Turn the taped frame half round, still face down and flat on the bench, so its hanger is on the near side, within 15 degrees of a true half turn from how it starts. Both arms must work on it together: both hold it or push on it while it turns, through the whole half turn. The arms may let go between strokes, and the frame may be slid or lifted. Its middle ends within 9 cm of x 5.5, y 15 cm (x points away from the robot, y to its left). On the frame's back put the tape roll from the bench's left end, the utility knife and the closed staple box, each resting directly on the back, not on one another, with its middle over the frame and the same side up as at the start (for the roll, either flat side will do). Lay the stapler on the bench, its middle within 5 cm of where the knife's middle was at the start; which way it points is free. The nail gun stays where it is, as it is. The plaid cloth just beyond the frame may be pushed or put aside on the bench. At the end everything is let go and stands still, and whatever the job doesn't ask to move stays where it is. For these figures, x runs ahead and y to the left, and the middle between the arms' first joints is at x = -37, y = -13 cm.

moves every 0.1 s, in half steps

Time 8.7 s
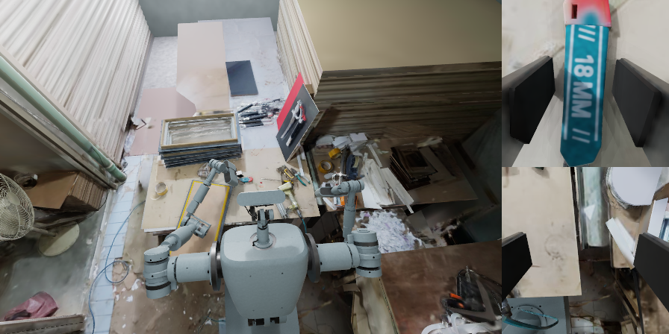C559 R612814389498597526600502502087e634804316 L488836425549587509518500402040e418789339

L500500500500500500460
L500500500500500500469
L500500500500500500469
L500500500500500500469
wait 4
L500476504
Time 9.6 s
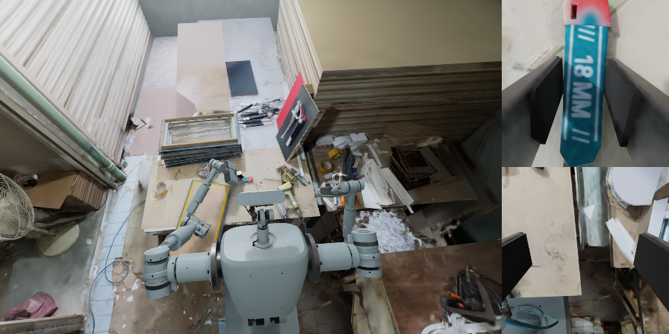C559 R612814389498597526600502502087e634804316 L488836425549587509518500402032e418788340

L498450506
L493424508
L489406509
L455422485502508498490
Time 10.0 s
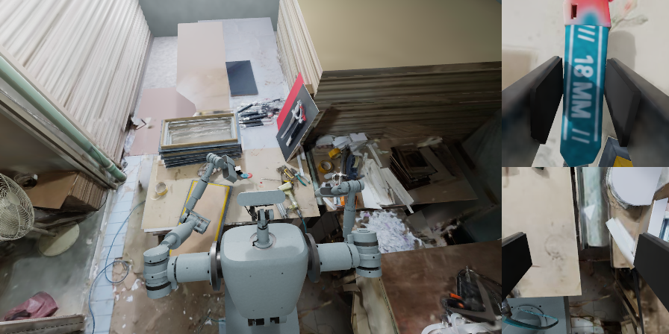C559 R612814389498597526600502502087e634804316 L486819425550586508516500401032e416785343

L421446456502516498490
L394476438500516500490
L387494429500518500490
L385502425500518502490
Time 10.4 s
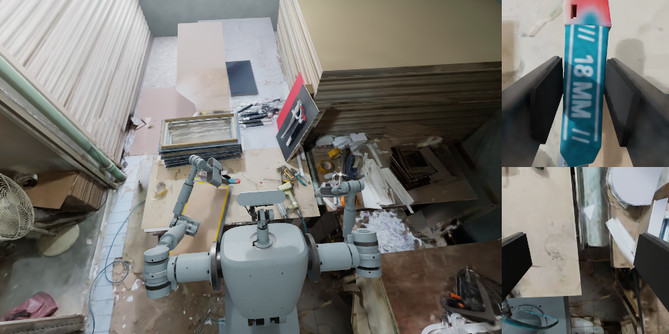C559 R612814389498597526600502502087e634804316 L464814411550586501502500400032e403788337

L389504430500516502490e439522451
L401508434500516500490e448520450
L410514439500516500490
L443536462500508500490
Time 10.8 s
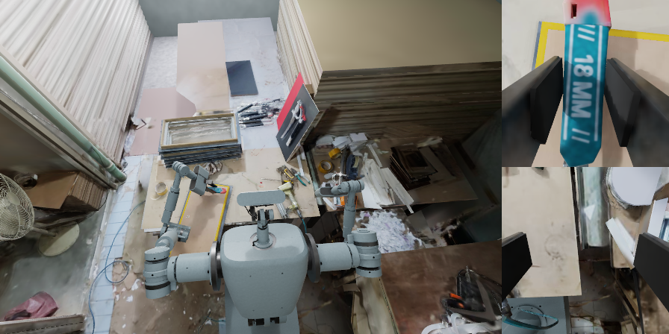C559 R612814389498597526600502502087e634804316 L444817398550587496491501400032e391792328

L473556484
L491544491
L496532496
L500516498500500500524
